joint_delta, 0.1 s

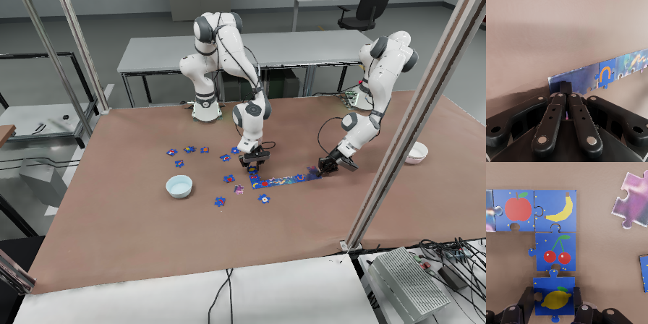R joints 24 28 -2 -124 5 152 12, 517 -315 23, -1 1 -100, 10 -99 -1, 45. L joints -20 56 -22 -87 -29 157 -6, 588 7 16, 1 -57 -82, 1 -82 57, 0. Camera 1492 -486 987, -73 9 -68, 12 99 0

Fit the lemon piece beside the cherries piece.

R503500496499497505509460 L498507501506501500500499
